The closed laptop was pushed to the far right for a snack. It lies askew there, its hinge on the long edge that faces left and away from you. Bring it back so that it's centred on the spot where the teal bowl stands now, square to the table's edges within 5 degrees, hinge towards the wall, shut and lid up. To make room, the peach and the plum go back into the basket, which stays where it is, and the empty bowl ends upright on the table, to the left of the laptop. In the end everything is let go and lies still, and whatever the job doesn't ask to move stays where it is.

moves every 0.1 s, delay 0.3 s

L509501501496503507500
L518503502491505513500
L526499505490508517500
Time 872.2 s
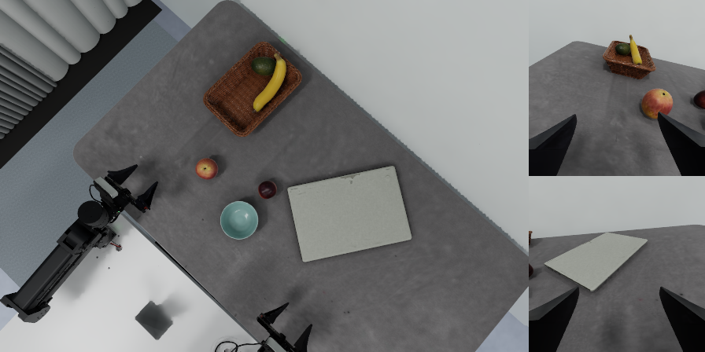C583 R521770183566521572572509432088 L407772285563525573577479440088

L529498507490509520500
L531500506488509522500
L530504504487509523500
L528507503486509524500
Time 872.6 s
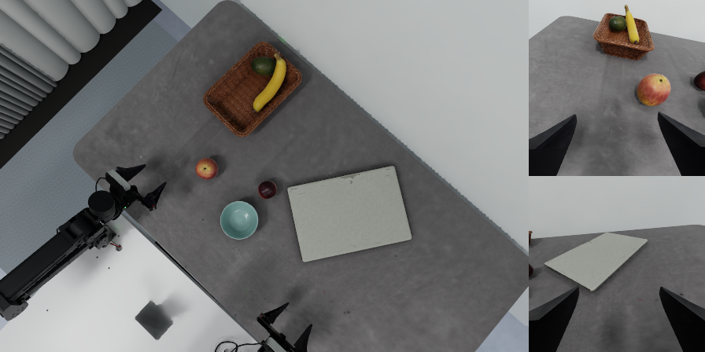C583 R521770183566521572572509432088 L412774285563543565576483438088

L527508503486510525500
L527508502485510525500
L526508501485510525500
L524509500484510525500
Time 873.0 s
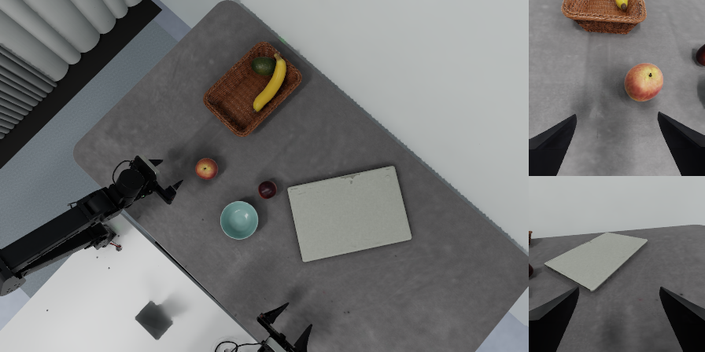C583 R521770183566521572572509432088 L427775288551574544571493429088

L523509499484511526500
L517508498486509522500
L511508496488508518500
L503505495492504511500
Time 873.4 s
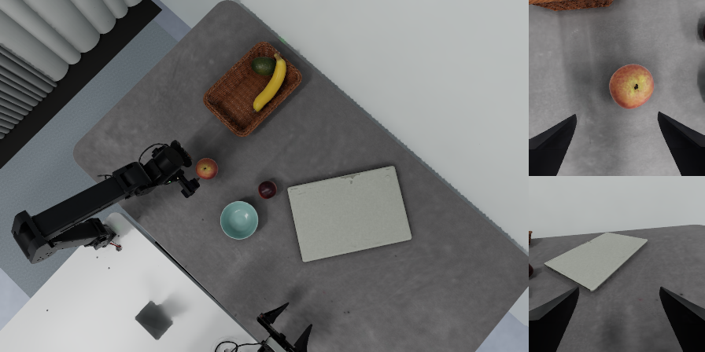C583 R521770183566521572572509432088 L439776290530593523562500422088

L498504495496502505500
L497503496498501502500
L499503498
L499503498
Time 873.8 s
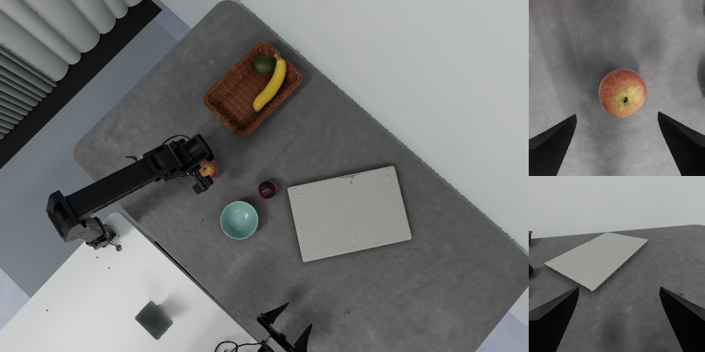C583 R521770183566521572572509432088 L444777290514598511557501418088

L499503498
L499503498
L499502499
L499502499
hold
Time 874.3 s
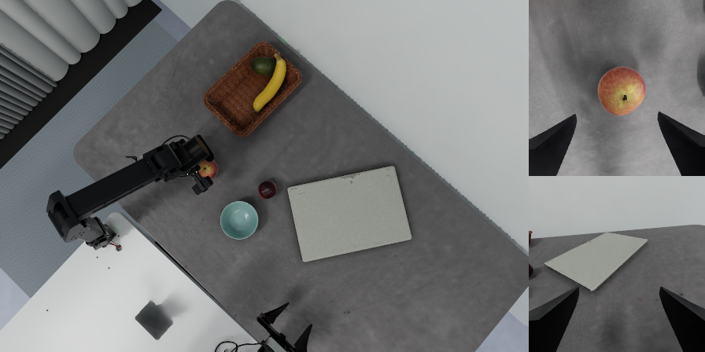C583 R521770183566521572572509432088 L444778290514599510556501417088

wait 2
L505506501
L511512502
L514523504
L514529506
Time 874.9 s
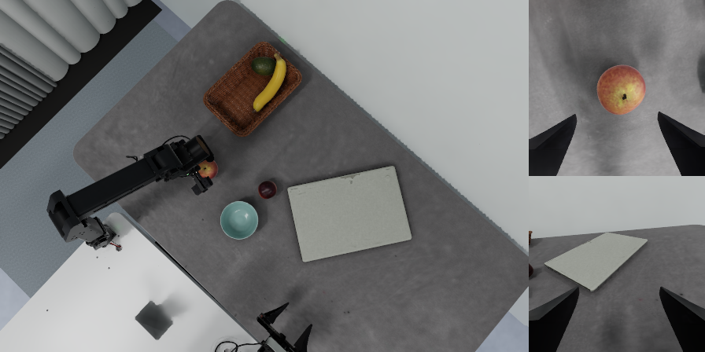C583 R521770183566521572572509432088 L444778290513599509556500417088

L510532506
L508531505
L507522505
L506514504
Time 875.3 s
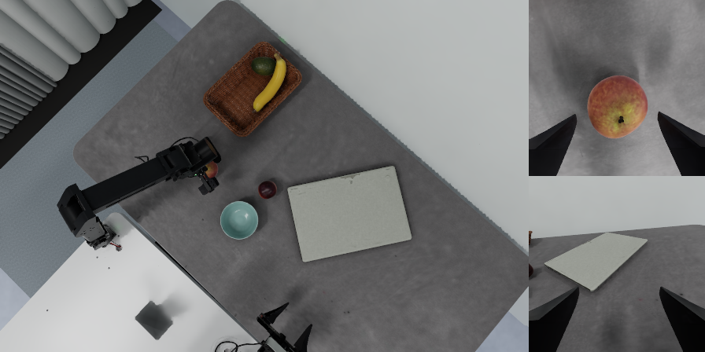C583 R521770183566521572572509432088 L447786290512599508555500417088

L504506503501500499465
L502502502501500500465
L501500501501500500479
L501500501501500500486
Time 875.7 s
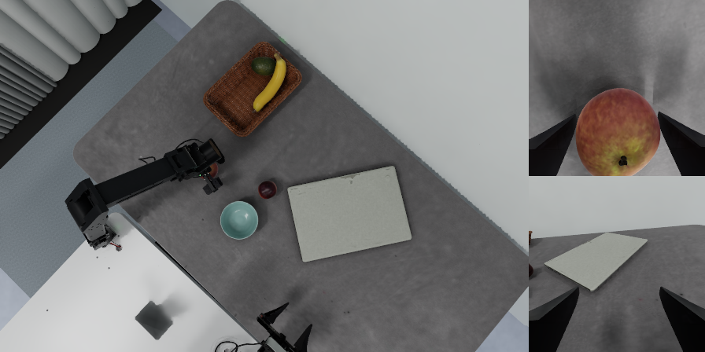C583 R521770183566521572572509432088 L449796291512599508555500417081

L501500501501500500486
L501500501501500500486
hold
hold
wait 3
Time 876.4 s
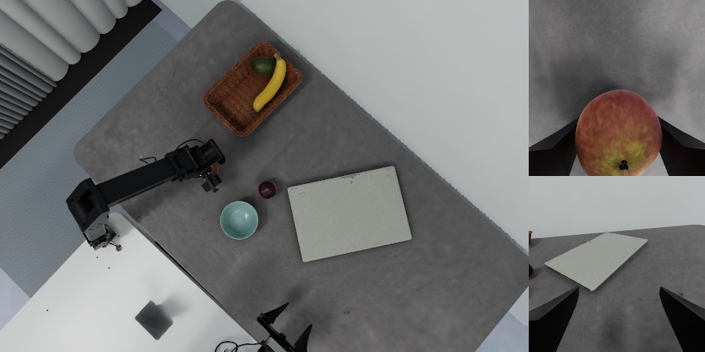C583 R521770183566521572572509432088 L449796291512599509555501416068

L500491501501501499490
L500482501503502498490
L504468509508505497490
L507458517512507496490
L514461535514508495490
L519467548514509495490
L522477559514509496490
L523485561514509497490
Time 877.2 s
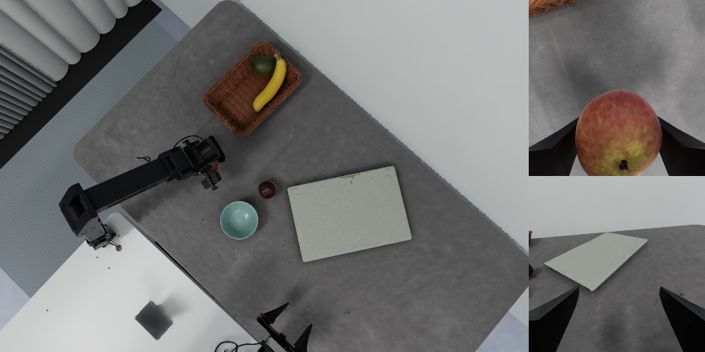C583 R521770183566521572572509432088 L451787294517597516551505414068

L526487561514509496490
L527486561514509496490
L527485562514510495490
L527486562514510495490
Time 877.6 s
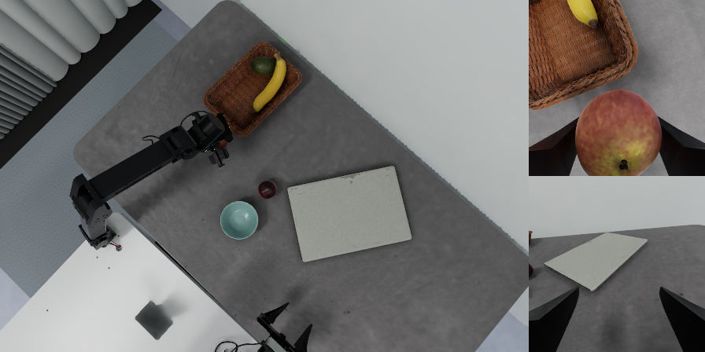C583 R521770183566521572572509432088 L461778315526592530542518411068

L527487560514510495490
L527487558515510494490
L523500547513509494490
L518513538512508495490
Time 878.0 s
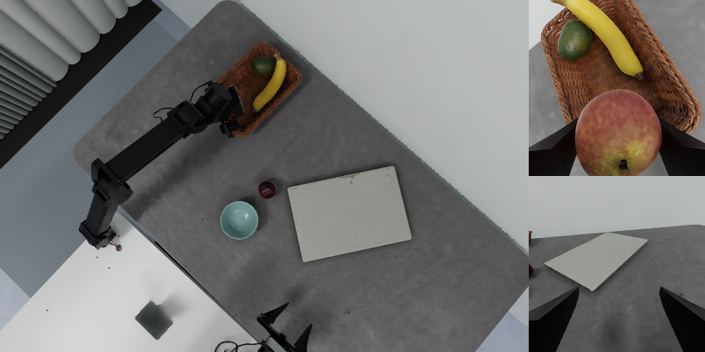C583 R521770183566521572572509432088 L471773339535583543534532411068

L513527524506505497490
L510532515502503499490
L506533507
L504534503499501500490
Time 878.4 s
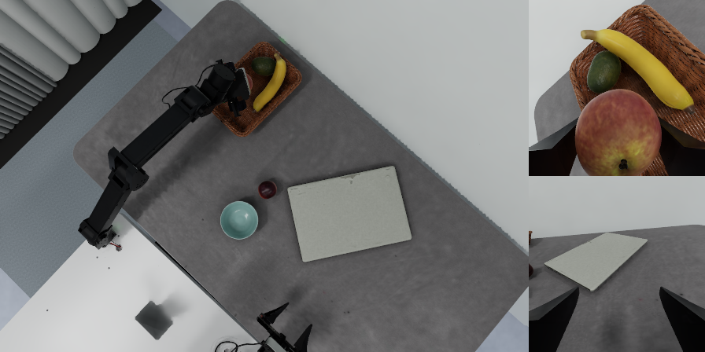C583 R521770183566521572572509432088 L479776360545572552527545415068

L503525503
L502517502
L502508501
L502502502
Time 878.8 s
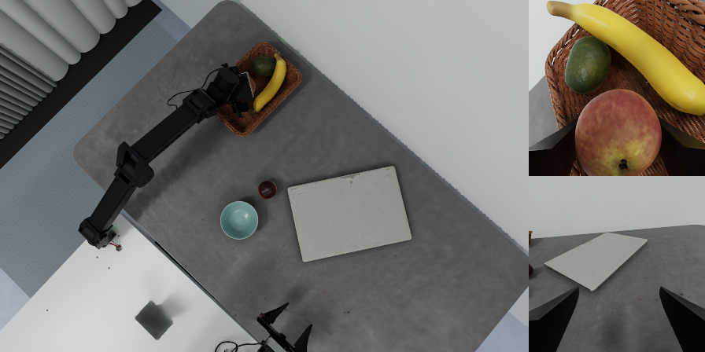C583 R521770183566521572572509432088 L481789362545573551525545414068

L501501501500500499514
L501501500500500499512
L501501500500500499508
L500502499
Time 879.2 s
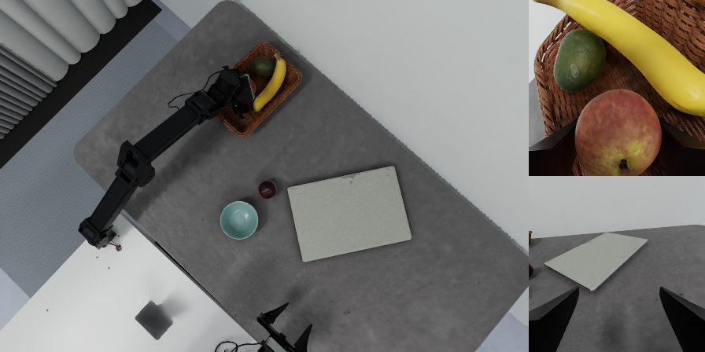C583 R521770183566521572572509432088 L481792362545573552525545414069

L500502499
L500502498
L500502498
L500502498
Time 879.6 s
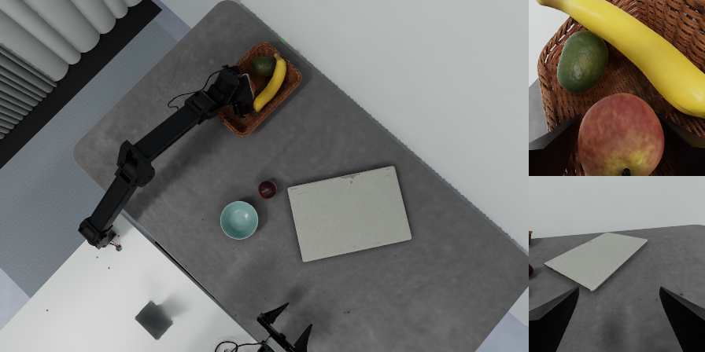C583 R521770183566521572572509432088 L481792363546572552526546415078

L500502499
L499502499
L499502499
hold
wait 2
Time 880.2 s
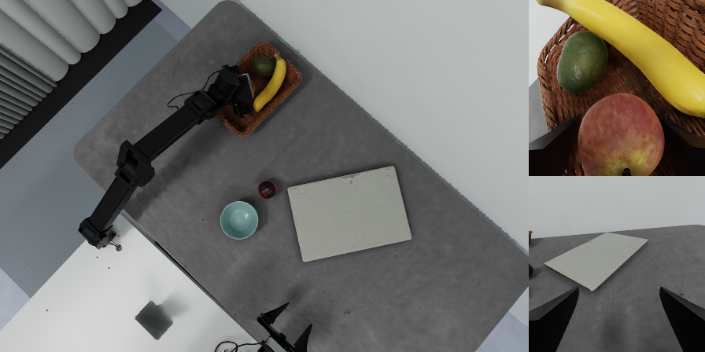C583 R521770183566521572572509432088 L481792363546572552526545415078

hold
L500493496
L502486492
L502469491
L505452493
L508449477499499499500
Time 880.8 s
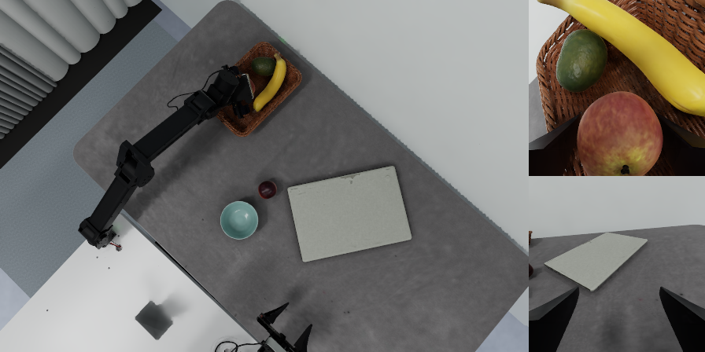C583 R521770183566521572572509432088 L481792362545573551526544414078

L509459458494498501500
L511479442491498503500
L511492436491498503500
L510495437491497502500
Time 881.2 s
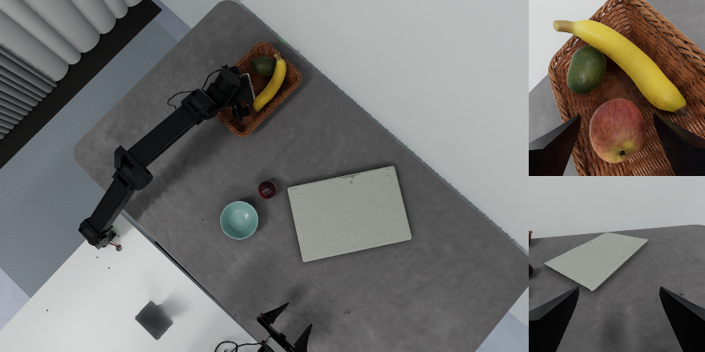C583 R521770183566521572572509432088 L481782357544575549524542413078

L510494440491496502500
L511492441491496502506
L510494440491496502506
L509495439490496502500
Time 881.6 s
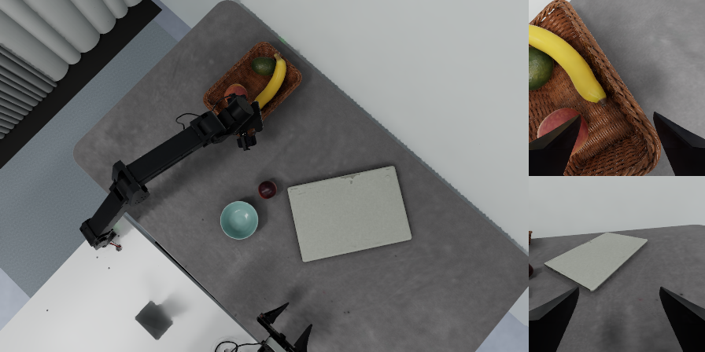C583 R521770183566521572572509432088 L486780327538586535522528407078

L511495438490496502500
L511494440490496502500
L512494442490497501500
L510496452492497501500
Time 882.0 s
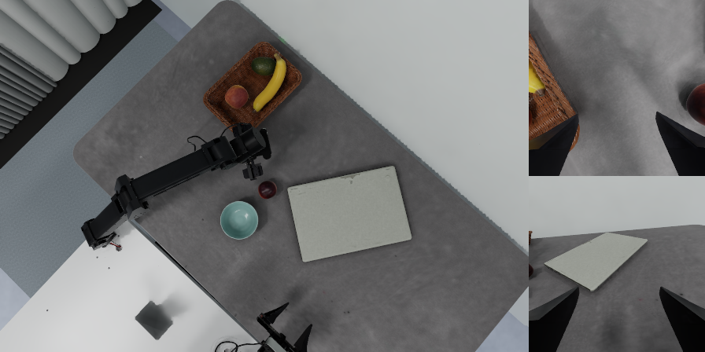C583 R521770183566521572572509432088 L489781302531592522523515404084

L508499460493497501500
L507497474496498500500
L507495484497498499500
L505495496
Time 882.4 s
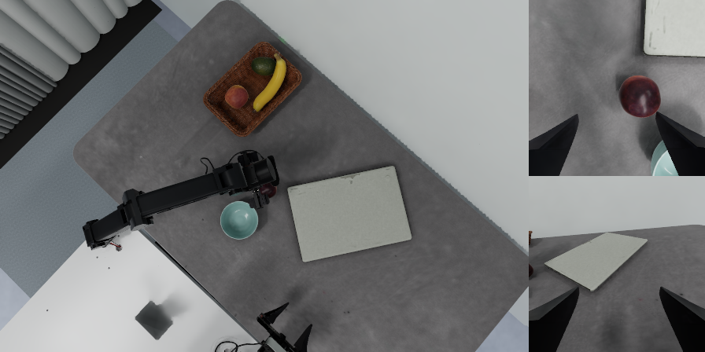C583 R521770183566521572572509432088 L493780279526596510525504403084

L504495501
L505495503502499497500
L506495503502500497500
L506494504502500497500
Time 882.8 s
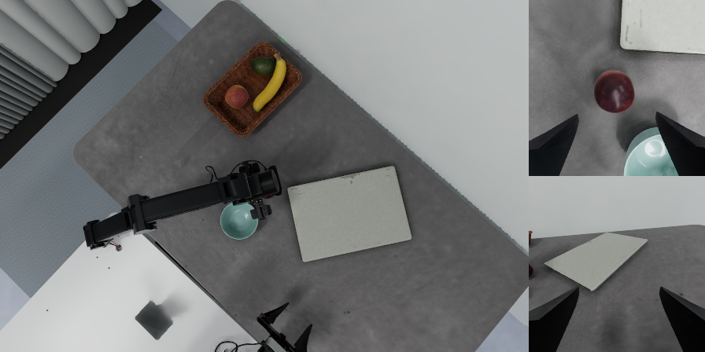C583 R521770183566521572572509432088 L493781272524597506527500404084

L506493504502500497500
L504496503
L503498502
L502499502
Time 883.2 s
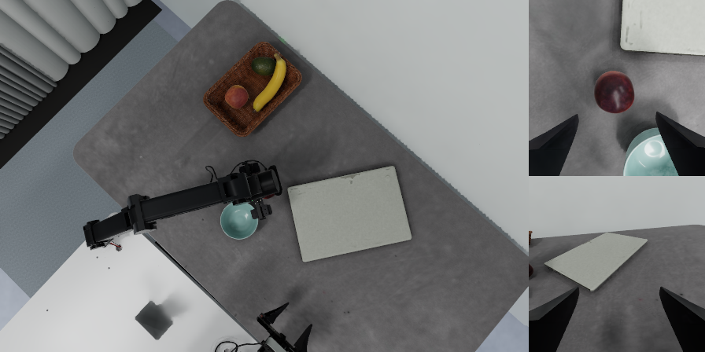C583 R521770183566521572572509432088 L493781272524597506527499404084

hold
hold
hold
hold
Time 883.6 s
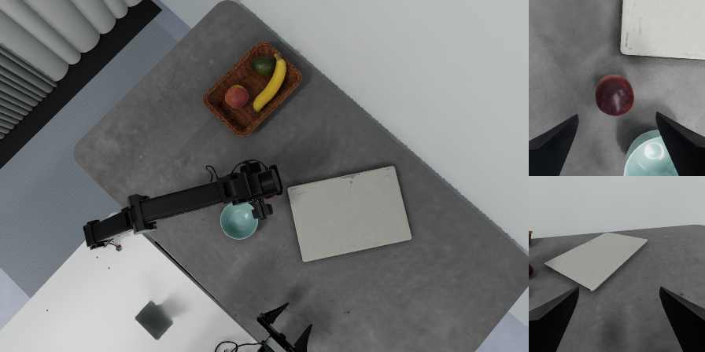C583 R521770183566521572572509432088 L495779273526596507527500404084

hold
L502507501
L504515502
L507526503
L509533504
L509532504
L508529504
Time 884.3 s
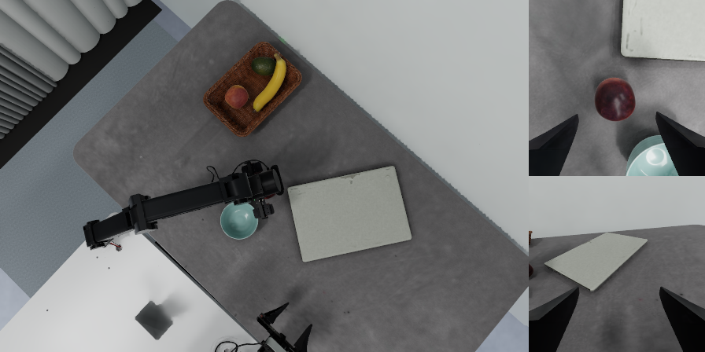C583 R521770183566521572572509432088 L496783273526596507526500404084

L507520503
L505514502
L502507501500499500461
L501503501500499500461
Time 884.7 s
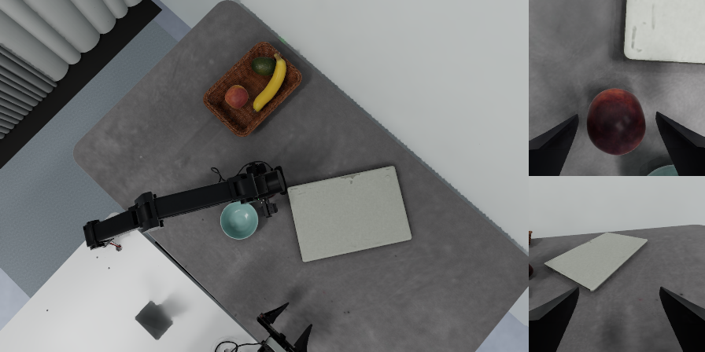C583 R521770183566521572572509432088 L499795274526596507526500404084

L500501500500499500476
L500501500500499500487
L499501500500499500487
L499501500499499500487
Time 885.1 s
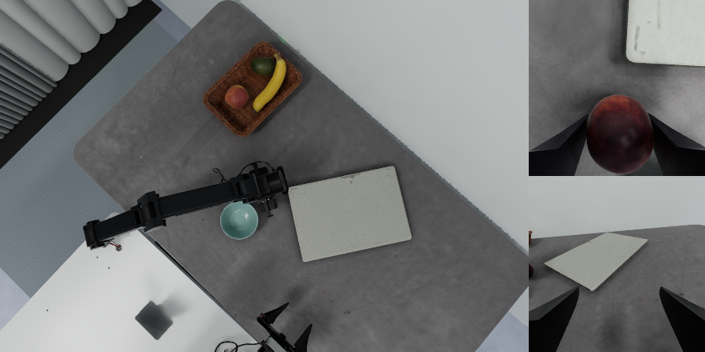C583 R521770183566521572572509432088 L500797275526596507526500404059

hold
hold
hold
hold
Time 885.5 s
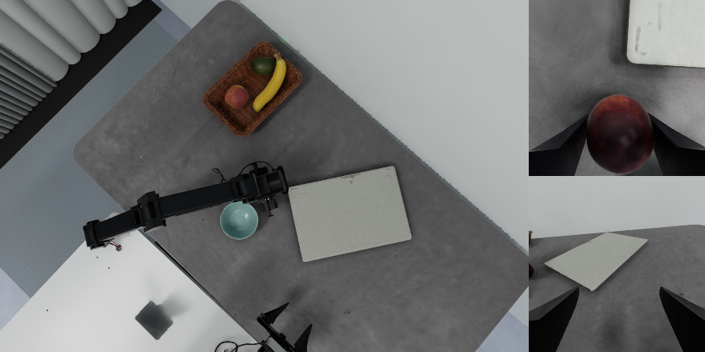C583 R521770183566521572572509432088 L500797275526596508527501404059

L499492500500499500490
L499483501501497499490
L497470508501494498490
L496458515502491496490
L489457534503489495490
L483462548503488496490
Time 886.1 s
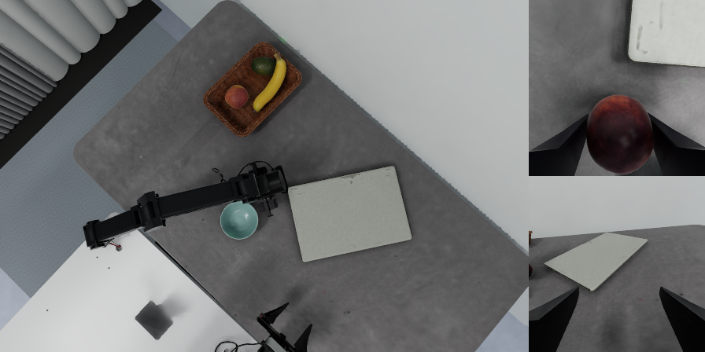C583 R521770183566521572572509432088 L499795275525596508530500404059

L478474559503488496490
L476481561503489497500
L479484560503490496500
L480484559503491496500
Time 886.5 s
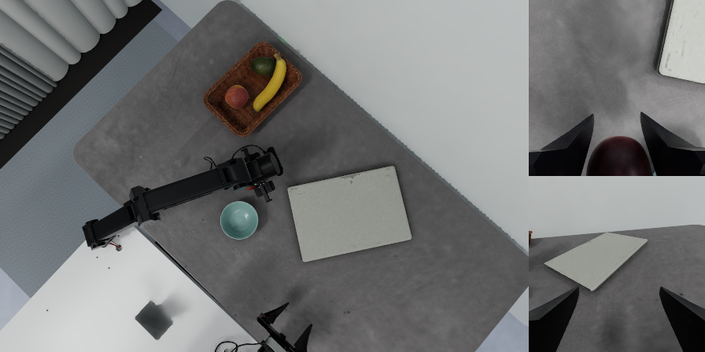C583 R521770183566521572572509432088 L496783286529595513541500409049

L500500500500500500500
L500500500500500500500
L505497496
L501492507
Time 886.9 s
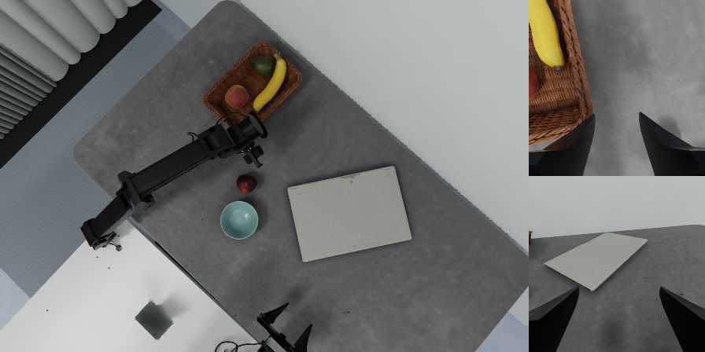C583 R521770183566521572572509432088 L486777312530593523556502417046

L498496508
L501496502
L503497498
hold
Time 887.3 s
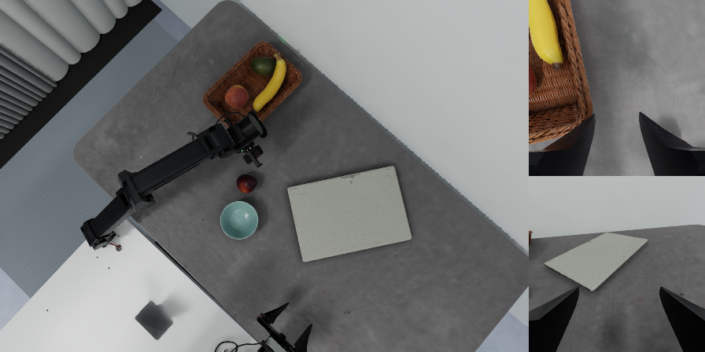C583 R521770183566521572572509432088 L486777311530593521556501417046

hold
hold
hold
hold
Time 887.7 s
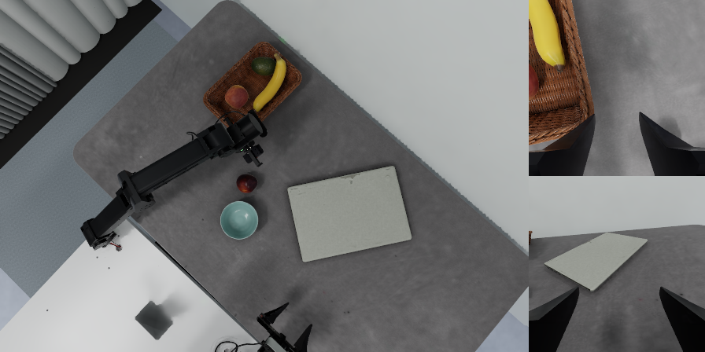C583 R521770183566521572572509432088 L487776311531593522556501417046

L498501492498498501505
L496502484497496502505
L493502471494493503513
L492498462492491503511
L490498454491488504520
L488501449489486505515
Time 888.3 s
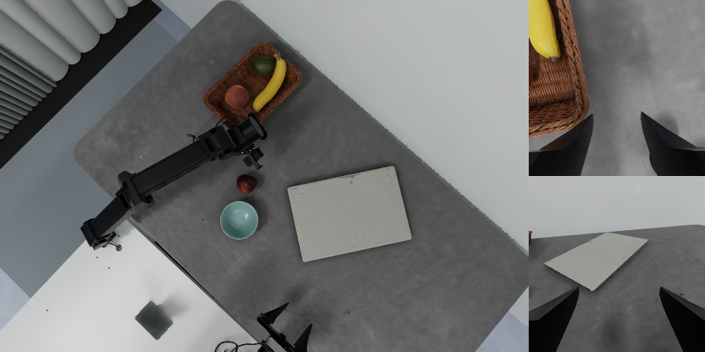C583 R521770183566521572572509432088 L485778307527594520558500419053

L488501454490487505516
L490500461491488504510
L492499472494491503509
L493498481495493502505
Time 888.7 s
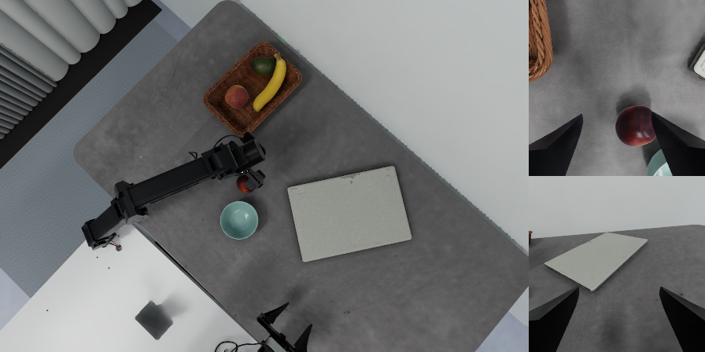C583 R521770183566521572572509432088 L482778290519597512568496427076

L496498491497495501500
L498497496499497500500
L498497499
L498497500
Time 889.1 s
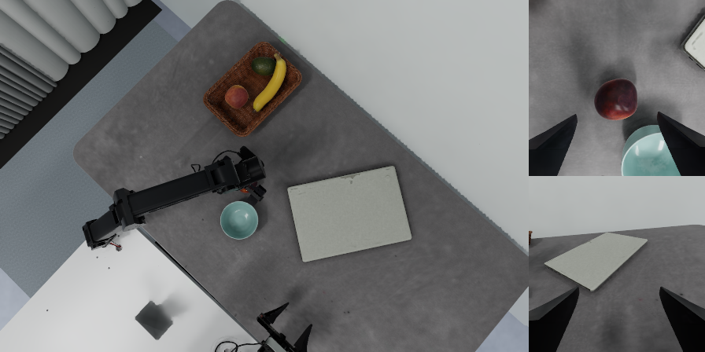C583 R521770183566521572572509432088 L480779279514599506574493434087

L499497500
L499497500
L499497500
hold
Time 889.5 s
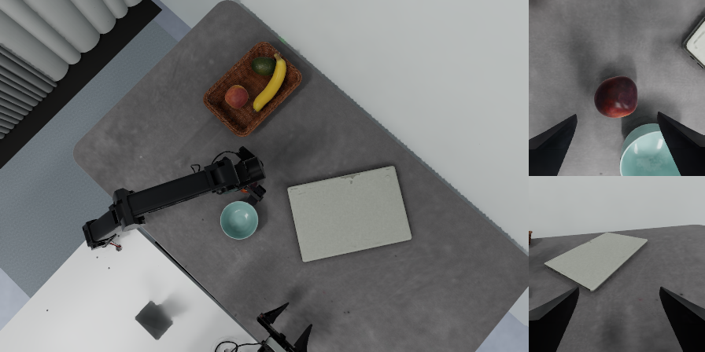C583 R521770183566521572572509432088 L480779279514599506576493435087

hold
hold
hold
L501508501
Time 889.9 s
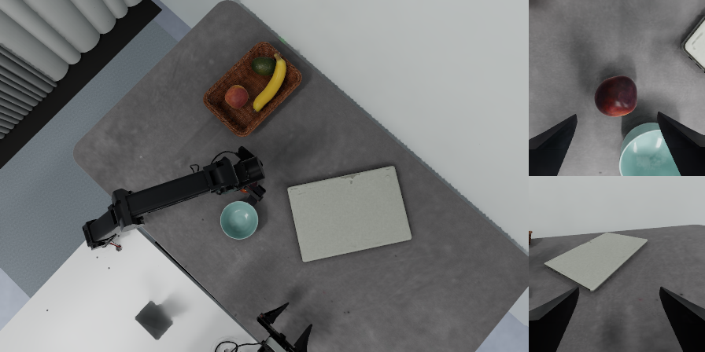C583 R521770183566521572572509432088 L480778279515599506576493435087

L503516502
L506526503
L508533504
L508536504
L508533503
L507523502
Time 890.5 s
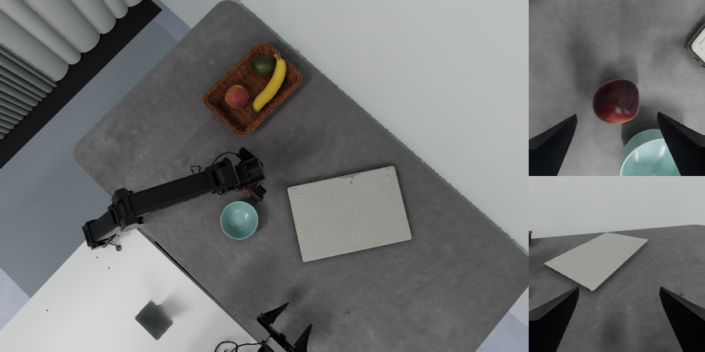C583 R521770183566521572572509432088 L480784279515599506576493435087

L505517502
L503510501500500500460
L501507501500500500460
L500505500500500500474
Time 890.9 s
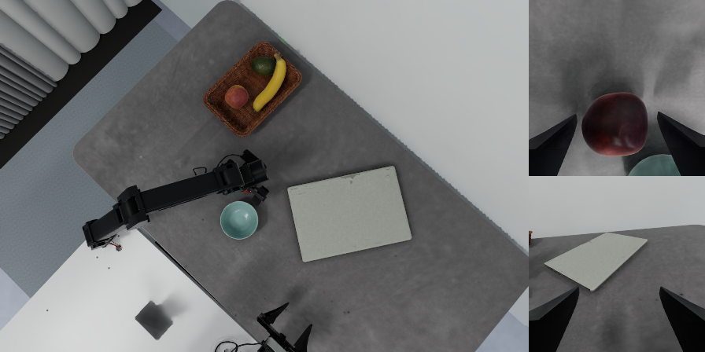C583 R521770183566521572572509432088 L483794280515599506576493435087

L500504500500501500483
L500504500499500501483
L500504500499500501483
L499504500
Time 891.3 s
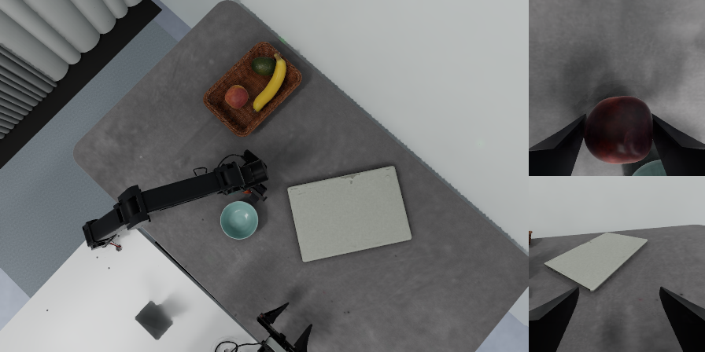C583 R521770183566521572572509432088 L483795280515599507576492435065

L499504500
L499503500
L499503500
L499503499
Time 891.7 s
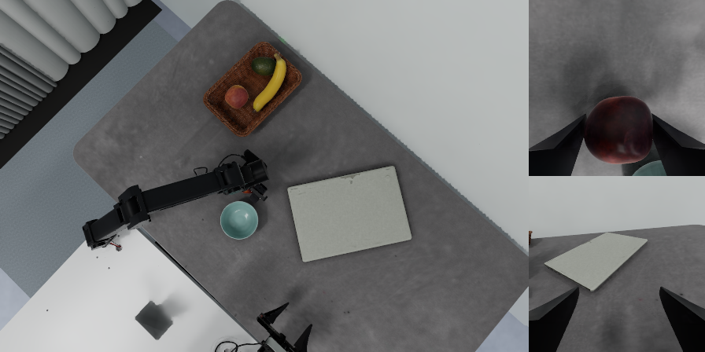C583 R521770183566521572572509432088 L483795280516599506576492435065

L499503499
L499503500
L499503500
L500493500501500500490
L499485500502499499490
L498470508503497497490
L498455517505495494490
L499450537507493492490
L497455553507493492490
L493467563506494494490
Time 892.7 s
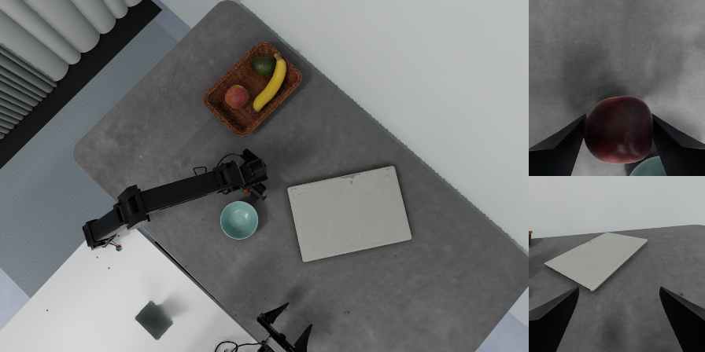C583 R521770183566521572572509432088 L482792281515599508577493436065

L492476565506495495490
L492481563507495493490
L494480562508496491490
L498482559509496489490
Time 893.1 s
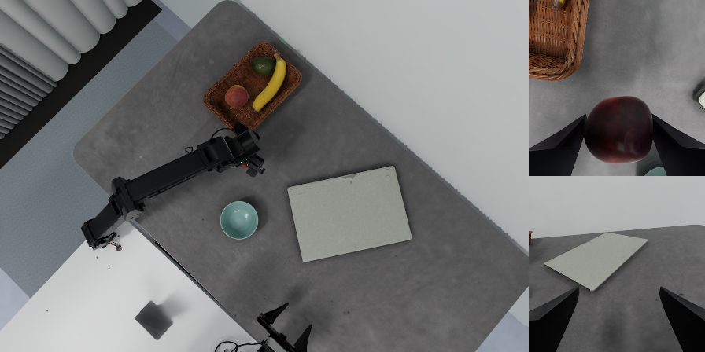C583 R521770183566521572572509432088 L482778302524595517582489443065

L500487555509496489490
L502505539505498493490
L503518525502500497490
L505527511499501500490
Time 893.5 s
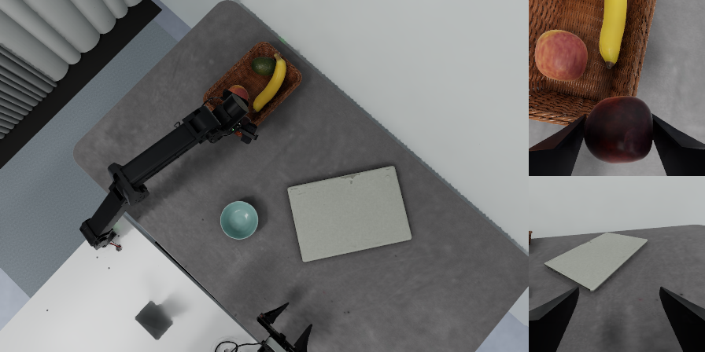C583 R521770183566521572572509432088 L478774324530592527585487449065

L505529504498501501490
L504521502
L505512501
L506500502502501497490
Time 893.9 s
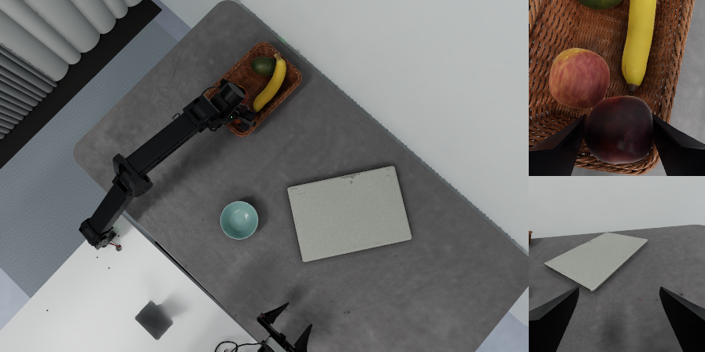C583 R521770183566521572572509432088 L477784336530591529586487451065

L504494501
L502492499500501499514
L502492498500501499512
L503493498500501499508
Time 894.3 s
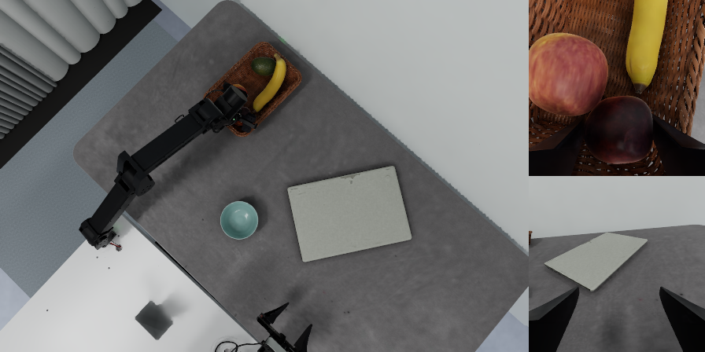C583 R521770183566521572572509432088 L477791337530591529586487451065

L503494499
L502494499
L501496500
L501497500
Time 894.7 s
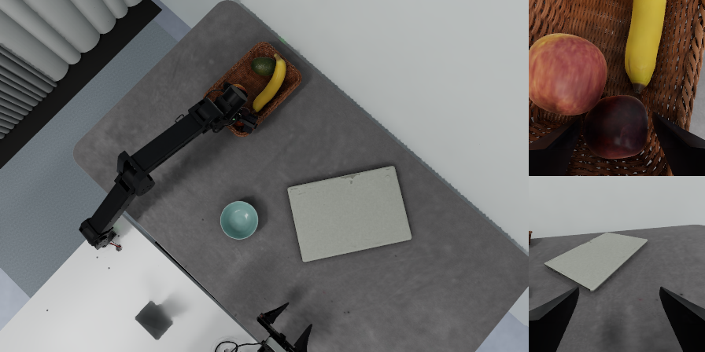C583 R521770183566521572572509432088 L477790337530591528586487451075

L501497500
L501498500
hold
hold
L499490501501500499500
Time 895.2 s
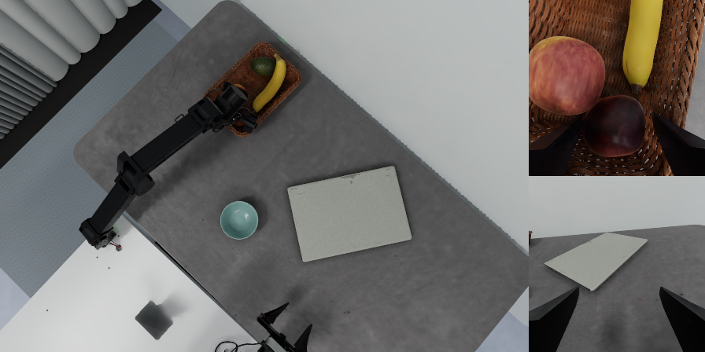C583 R521770183566521572572509432088 L478790337531591528586487450075

L498482502502500498500
L498466501503500496500
L498456501504500496500
L498464484501506499500
L496477468498513504500
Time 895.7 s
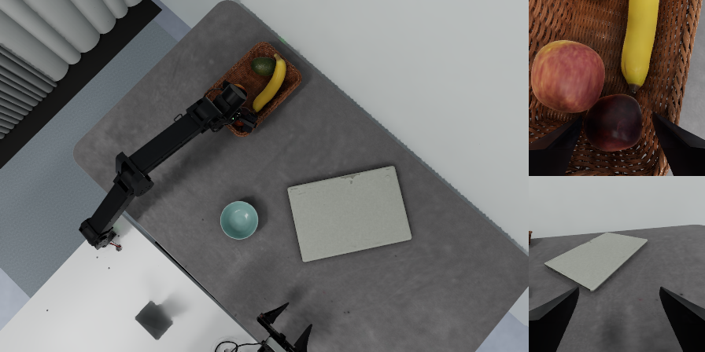C583 R521770183566521572572509432088 L477787336531591529586486450075

L495493449494518509491
L497503435491521512491
L497506429489524514489
L494507430489525515493
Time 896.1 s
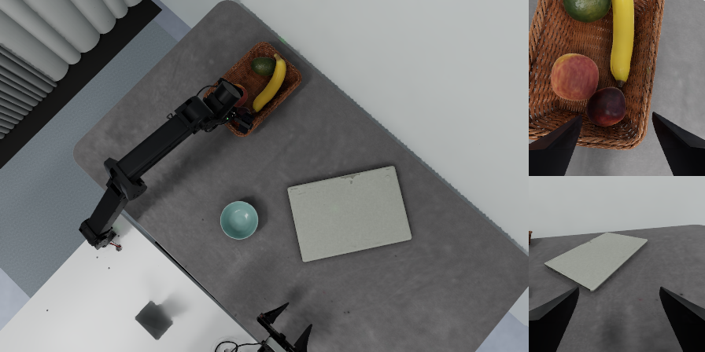C583 R521770183566521572572509432088 L476772330535590527581486442074

L492506431490525514490
L492506431491524512493
L493505432492524510491
L493504434492523509494
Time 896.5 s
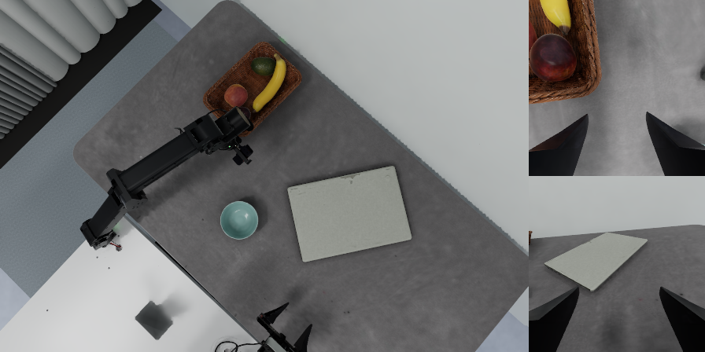C583 R521770183566521572572509432088 L476774304524597506561489422060

L493503445493520508493
L493503454494517508500
L494502468496512506500
L495503479497507504500
